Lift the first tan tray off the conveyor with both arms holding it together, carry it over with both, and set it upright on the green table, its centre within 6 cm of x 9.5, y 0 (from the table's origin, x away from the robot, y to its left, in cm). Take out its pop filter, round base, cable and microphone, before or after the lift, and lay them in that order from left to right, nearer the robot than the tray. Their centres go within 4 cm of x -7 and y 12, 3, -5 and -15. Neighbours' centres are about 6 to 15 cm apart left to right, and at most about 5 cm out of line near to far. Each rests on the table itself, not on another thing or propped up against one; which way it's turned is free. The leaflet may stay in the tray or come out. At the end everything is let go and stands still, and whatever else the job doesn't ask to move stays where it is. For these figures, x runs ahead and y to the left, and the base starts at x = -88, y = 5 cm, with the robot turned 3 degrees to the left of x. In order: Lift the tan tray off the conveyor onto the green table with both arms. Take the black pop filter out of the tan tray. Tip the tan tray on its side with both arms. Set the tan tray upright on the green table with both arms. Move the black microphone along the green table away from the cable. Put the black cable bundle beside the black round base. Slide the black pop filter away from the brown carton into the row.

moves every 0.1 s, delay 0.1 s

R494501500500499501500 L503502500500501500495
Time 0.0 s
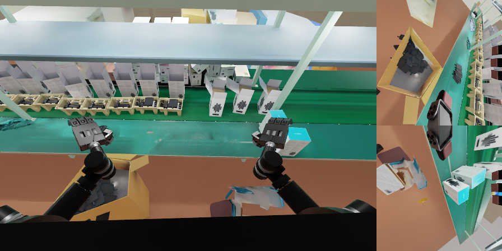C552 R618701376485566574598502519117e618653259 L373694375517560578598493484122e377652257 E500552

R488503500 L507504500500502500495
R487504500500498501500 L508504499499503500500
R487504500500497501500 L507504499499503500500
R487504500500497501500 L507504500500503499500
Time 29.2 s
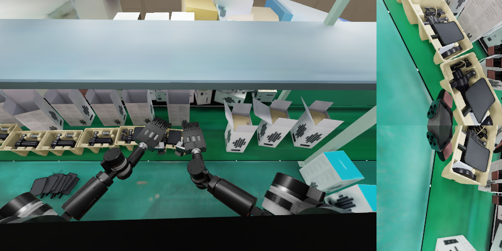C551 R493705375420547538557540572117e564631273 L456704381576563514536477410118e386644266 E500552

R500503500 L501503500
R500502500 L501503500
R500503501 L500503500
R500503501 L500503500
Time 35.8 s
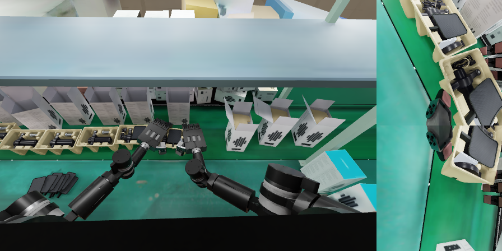C553 R497711374420547538557540572109e567632276 L460710379576563515537477410109e395647262 E500552

hold
R500501500500500500492 L500500500500500500492
R500501500500500500492 L500500500500500500492
hold
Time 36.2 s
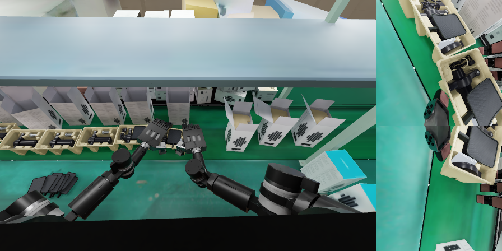C553 R497711374420546537557540572101e567631276 L461710379577563515537477410101e395647262 E500552

hold
hold
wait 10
R502497499 L501498499
R503493498 L503494498
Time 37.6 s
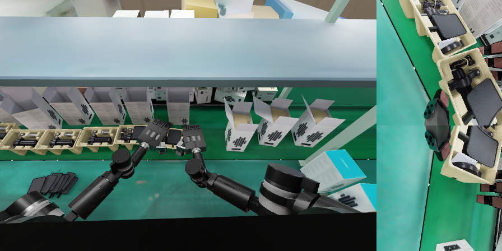C553 R497711374420546537557540572101e567631276 L461710379576563515537477410101e395647262 E500552

R504488497 L504487497
R504482497 L503482497
R503490499e507509488 L502489499
Re497505488 L500497500
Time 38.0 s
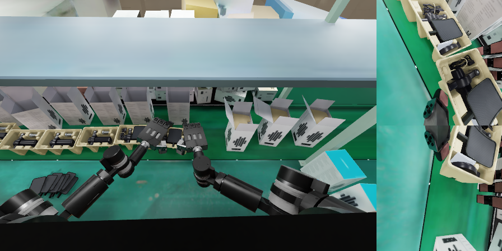C553 R498705372420547537556539573101e576636276 L462705378576563515537476410101e389646264 E500552

R501503498
hold
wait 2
R502500495 L502499495
R504498490500499500500 L503498489
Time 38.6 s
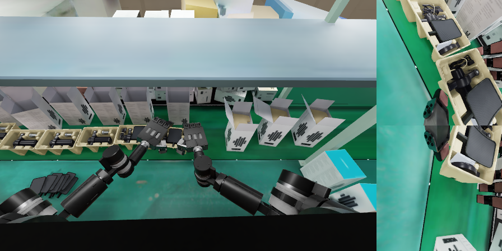C553 R498705372420546537556540572101e575637273 L462704377576563514536476410101e389646264 E500552

R504499489 L503498487500499499500
R504499489500499501500 L503498487
R505499489e508510483 L504498487500499500500
R504500492e503507485 L503499492
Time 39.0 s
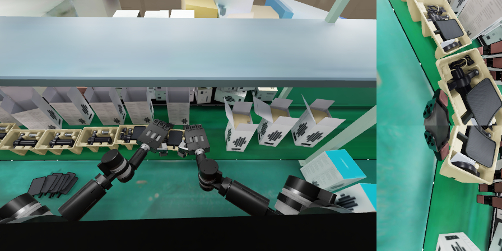C553 R500703368419546536555540573101e581641270 L463703372577562516537476410101e388648260 E500552

R504501491499500500500 L503500492
R505500490 L504499489500499500500
R506500489500499500500 L505499487
R506499489 L505499487500499500500
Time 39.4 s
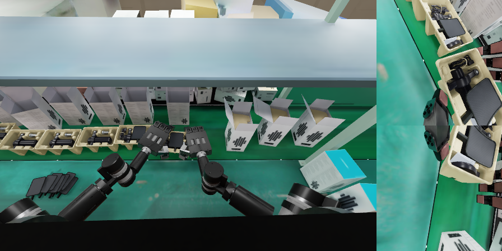C553 R502703363419546535554540574101e584644264 L465702367576562516538476411101e388649256 E500552

R506500488 L505500487
R505500491500499500500 L504500490
R506501492 L505500491500499500500
R507502490 L507500489
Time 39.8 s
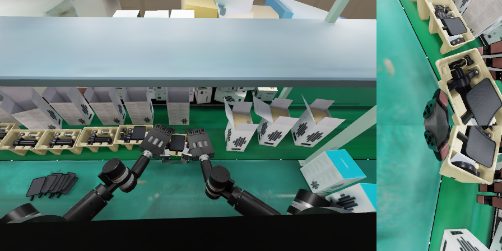C553 R504702359418546534553540575101e588647261 L468702363576562517539476411101e390650252 E500552

R508502489499499500500 L507501488
R508501489 L507501489500499500500
R508501490 L507501488
R508502490 L507501488
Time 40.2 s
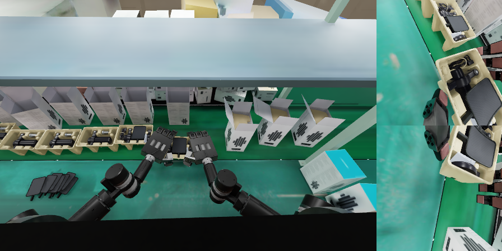C553 R507702354418547533552540575101e593649257 L471702358576562518541476412101e393651248 E500552

R505502493 L504501493500499500500
R506502494500499500500 L505501493
R508502491 L507501490
R509503490e508504486 L508502489
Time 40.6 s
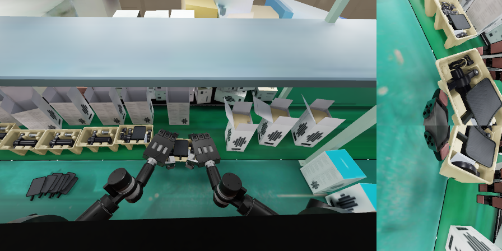C553 R510703351417546532552540575101e597650254 L474702354576562519541476412101e396652244 E500552

R509503490 L508502489500499500500
R509503489500499500500 L508502489
R509502490 L508502489
R508502492 L506501491
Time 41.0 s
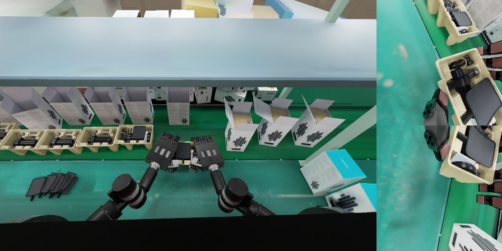C553 R513703347417546531551540576101e600652249 L477702350576562520542476412101e399652241 E500552

R507502491 L507501491500499500500
R508503490 L508502489
R509503490500499500500 L508502489
R510503490 L508502489500499500500
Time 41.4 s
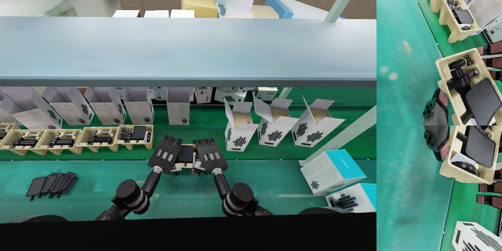C553 R517704342417546531550540576101e604653245 L481703345576562520543476413101e402652237 E500552

R510503490 L508502489
R509503490 L508502489
R508502491500499499500 L507502490
R508502491 L507502490500499500500
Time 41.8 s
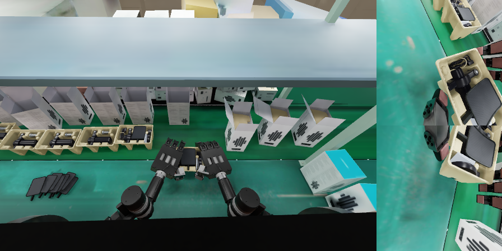C553 R520704338416546530550540577101e609653242 L484703340576562521544476413101e405652235 E500552

R508503491 L508502490
R508503491 L508502491
R508503491 L507502491
R507502492500499500500 L506501492
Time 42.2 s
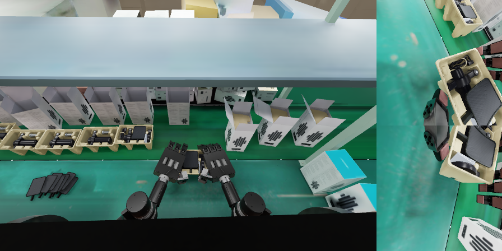C553 R524705334416546530549540577101e613653239 L488704336575562522544476414101e407651232 E500552

R506502493 L505501493500499501500
R506502494 L505501494
R505502495 L505501494e499501503
R505502495e502500491 L503502495e498501503
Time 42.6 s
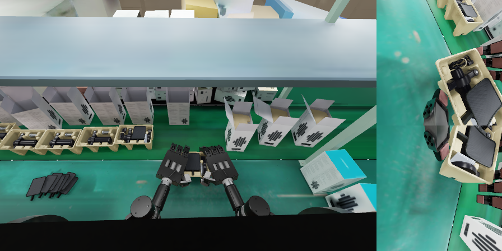C553 R526705332416546529549540578101e616653237 L490704333575563522545477414101e409651231 E500552

R504502495e502500491 L503501496
R502504497 L502503498
R501505500 L500504500
R501505500 L499504500
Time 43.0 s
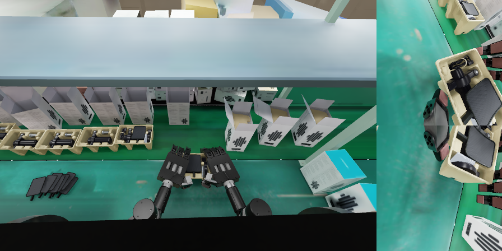C553 R528706330416546529549540578101e617653234 L491705331575562522545476414101e409651232 E500552

R501505500 L500504501
R500505500 L500504501
R500504500 L500503501
R501503500 L500503500
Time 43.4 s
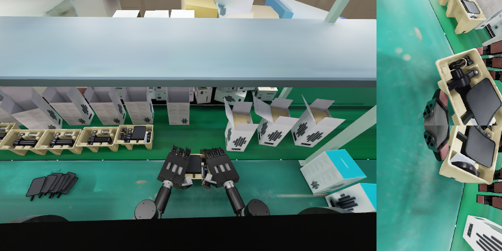C553 R528708330416546529549540578101e616653234 L491707331575563522545476414101e409651232 E500552

R501503500 L499503500
R500503500 L499502501
R500503501 L500502501
R500503500 L500503501
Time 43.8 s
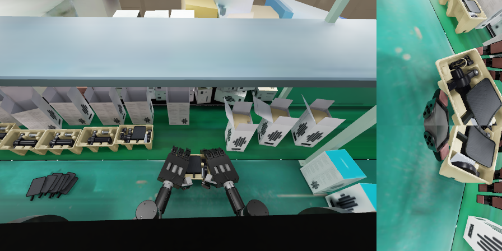C553 R528709330416546529549540578101e616653234 L491708331575563522545476414101e409651233 E500552

R500503500e497500495 L499503501
R500503500e497500495 L499502500
R501503500 L500502500
R501503500 L500503501
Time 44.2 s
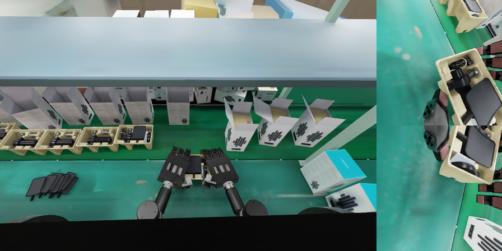C553 R528710330416546529549540578101e615653234 L491709332575563522545476414101e410651233 E500552

R500503500 L500503501e504500496
R500503500 L499503500e504500495
R500503500 L498503500
R500502500 L499502500
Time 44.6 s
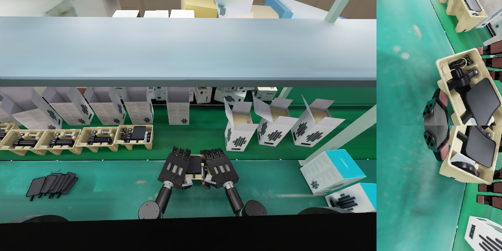C553 R528711330416546529549540577101e615653234 L492710332575562522545477414101e411651232 E500552

hold
hold
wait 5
R501501498500499500509 L499501499500499500509
R501500497500499500509 L499500498500499500509
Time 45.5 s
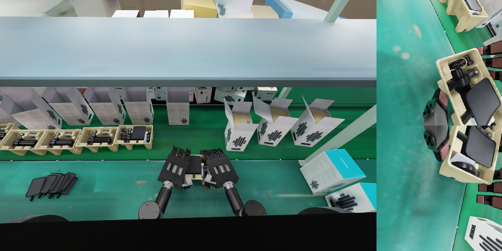C553 R528711330416546529549540578104e615653234 L491710332575562523546477414104e411651232 E500552

R500499497500500500511 L500499497500500500510
R500499497500500500508 L500499497500500500508
R502485496498500503500 L500478498
R504470496497500506500 L500458499
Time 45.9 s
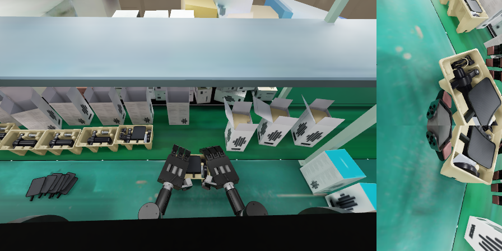C553 R528709329416546528548541578117e617653233 L491707331574563523546477414117e410651231 E500552

R505476497498500507500 L501473500500504498500
R506487496498500506500 L502493500501507499500
R506489496497499506500 L500498501502508501500
R505489497497499506500 L500498501502508500500
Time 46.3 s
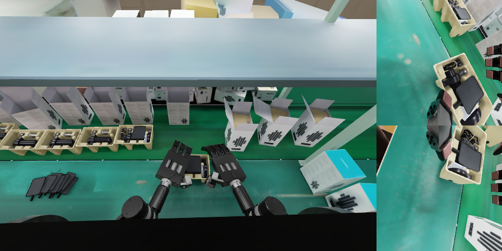C553 R530700327412539526543548576117e623652230 L492698330575563518539479411117e407651227 E500552

R507490496497500507500 L499498501502508500500
R508491494497500509500 L500497501503510501500
R509493494496499509500 L501496502503510501500
R506496496497499506500 L500497502502507500500
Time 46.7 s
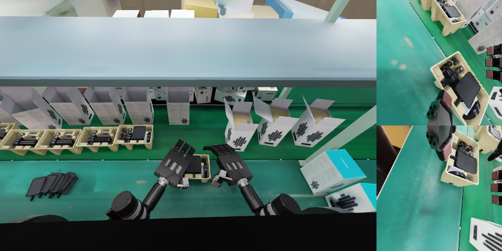C553 R533695325407529523536557573117e630651229 L492697331577564509526482405117e399653231 E500552

R507495496497500507500 L500497501502507500500
R508493493496499510500 L500497501502510501500
R510494493496499510500 L500497502503511501500
R507497496497500505500 L500498503502506501500
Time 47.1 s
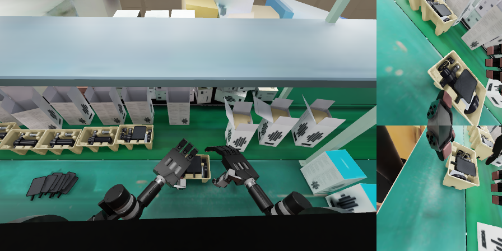C553 R536692323404517520527566570117e638649229 L492696331577564501513486402117e389653239 E500552

R507497496497500505500 L500498502502506501500
R508493494496499510500 L501496501503510500500
R510494494496499510500 L500496502503510501500
R507497496498500506500 L500497502502506501500
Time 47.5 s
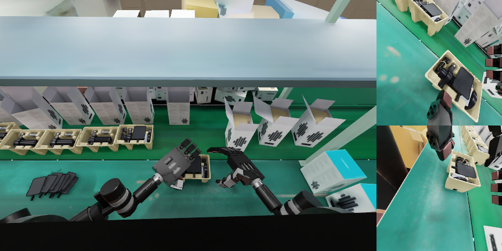C553 R539689321402506519517573566117e645647228 L493694331576565493500489401117e381651248 E500552

R507496495497500506500 L500497502502507501500
R508494493495499510500 L501497500503510501500
R510494494496499510500 L500496503503510501500e485492522
R507497496498500505500 L500498502502506501500
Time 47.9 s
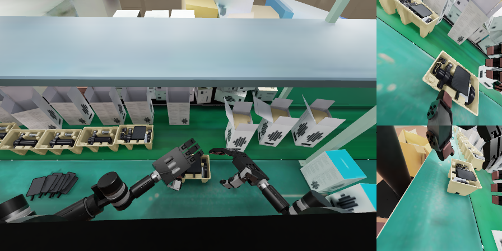C553 R541686318402496518508578563117e650645226 L493693331574566487489493401117e375649256 E500552

R507497496497500506500 L500498502502506500500
R508493493496499510500 L501497500502510501500
R510494493496499510500 L500496502503511501500
R507498496497500506500 L500497503503507501500
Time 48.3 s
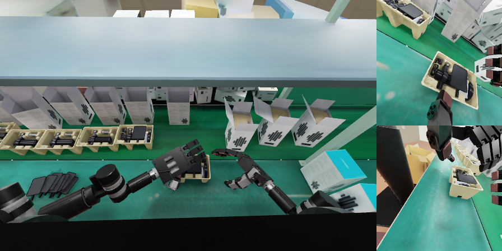C553 R545683316403483517496582558117e654642223 L493692331570568478474496403117e369644266 E500552

R504505495496500508500 L500501503502508501500
R502508491494499514500 L501501501503514501500
R502508493496499509500 L500501502503509501500
R502508493496499509500 L500501503503509501491
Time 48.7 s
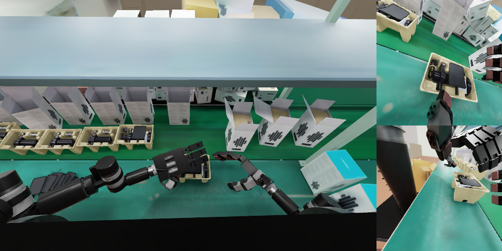C553 R547684313406470518483584552117e654641219 L494691331566570471460499408117e367640273 E500552

R502509491494499514500 L502501501504514501491
R502508494495500509500 L500500504503509501500
R501508494496500508500 L501500502503509501500
R501507492495499512500 L502501501504512501500e509501503
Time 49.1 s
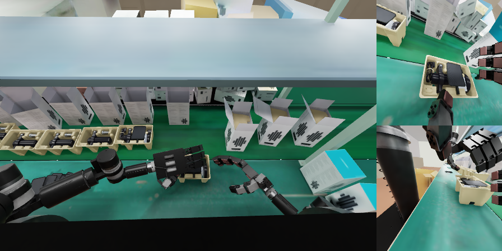C553 R548687310411459519471584546117e650642215 L494692332560572465447502415108e367637278 E500552

R502508494495499510500 L501501502503510501500e510503499
R502507495496500509500 L501502501502509501492
R501506494496500510500 L501501501502509501492
R501507494496499509500 L501500502503508501500
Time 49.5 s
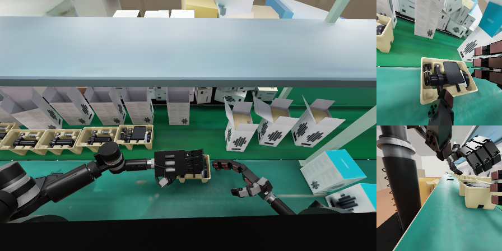C553 R548690307420445522455581539117e645644214 L494692332551575458432505427100e371637280 E500552

R501506496497499507500 L501500502502507501500e513504497
R500505496497500506500 L501501501501506501491e515507494
R500504496497500506500 L502501501502506500491
R501504496498500506500 L501500501502506500500
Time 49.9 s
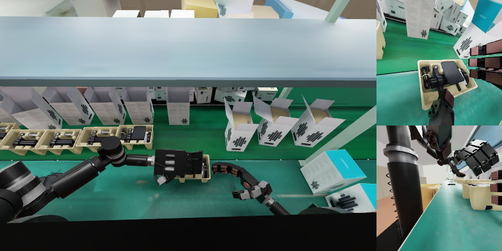C553 R549692305426437524446577534117e642645215 L494693333545577455424506435090e376637281 E500552

R501504497498500505500 L501500501501505500500
R500503498497500505500 L501501501501504500500e514504496
R500503497498499504500 L501500501501504501500e515506493
R500503498499499503500 L502500500501503500500
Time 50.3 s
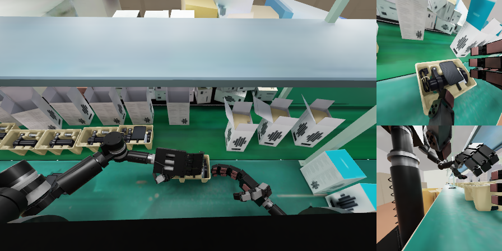C553 R549693303431433527440574531117e640646216 L495693333541578453419507441091e380637282 E500552

R500502499499500503500 L501500501501503500500
R500502498499500503500 L500500500500503500500
R500502498498500503500 L501500500501503500500e510502498
R500502499498500503500 Le511503497
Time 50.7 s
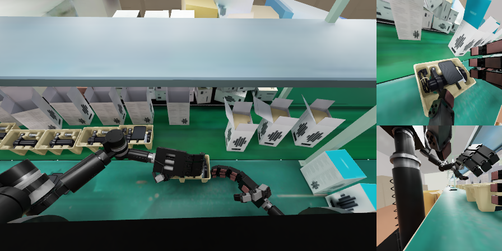C553 R549694302434430527437572530117e638647218 L495693333539579452417507445091e383636283 E500552

R500502498 L501500500500502500500
R500502498499500502500 L501500500501503500500
R500502498499500503500 L501500501501502500500
R500502499499500503500 L500501500500502501500
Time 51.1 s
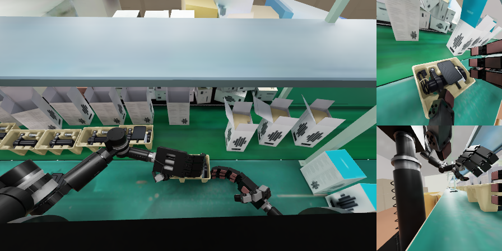C553 R550694302437428529434569528117e637647218 L495693333536580452415508448091e386636283 E500552

R500502499499499503500 L501500501500503501500
R500502498499499502500 L501500501501503500500e511499501
R500502498499500502500 L501500500501502500500e510501499
R500502498499500503500 L501500500500502500500
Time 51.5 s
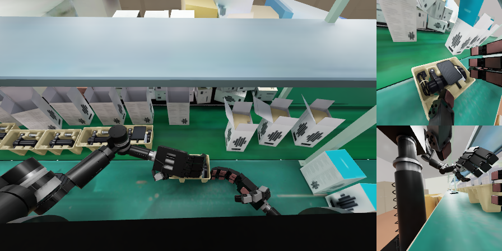C553 R550695301440426530431567526117e636648220 L495693333534581451413507452091e389635285 E500552

R500502499 L500500500501503500500
hold
hold
hold
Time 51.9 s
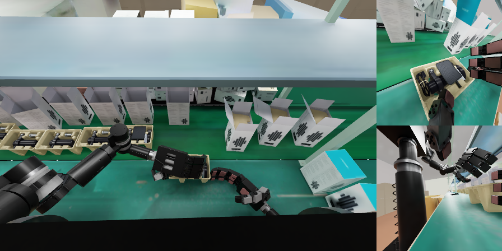C553 R550695301441425530429566526117e635648220 L495693333532581451411508455091e391634285 E500552

hold
B505500498
B510498497
B514497496
B518496496
B520495495
B520494495
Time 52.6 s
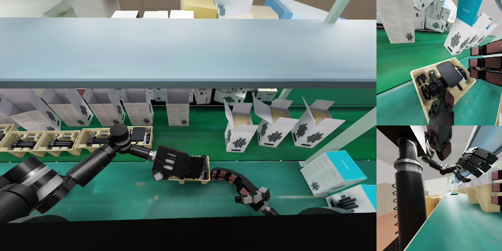C553 R553695298441425531430566526117e637648217 L498693331532581451411508456091e393635285 E500552

B520493495
B520493495
B520493495
B521493494
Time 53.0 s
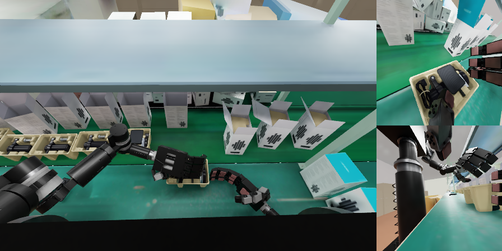C552 R549699304441425530429566526117e634652223 L494697337532581451411508455091e389638289 E500552

B521493494
B521493494
B516494496
B511496497
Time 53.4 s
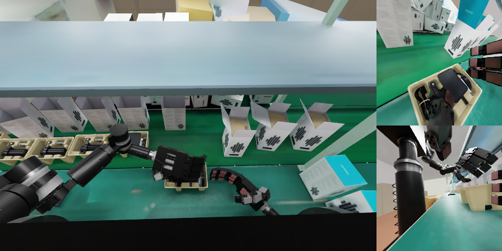C552 R550699302441425531430566526117e634652220 L496697335532581451411508455091e390638288 E500552

B506497498
hold
hold
hold
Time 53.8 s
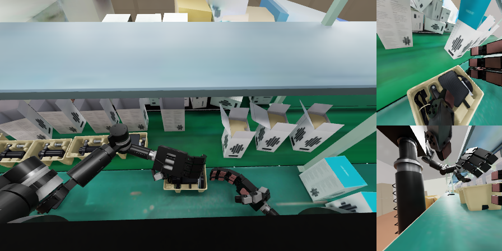C552 R554697296441425530429566525117e639651216 L499695328532581451411508454091e395637280 E500552

hold
L501504501
L502507502
L502507502
L501507501
L501506501
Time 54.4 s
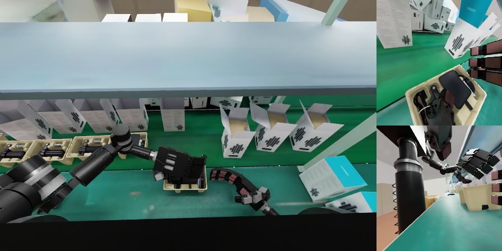C552 R554697296441425530429566525117e639651216 L500698329532581451411508454091e397636281 E500552

L501505501
L501504501
L501504501
L501504501
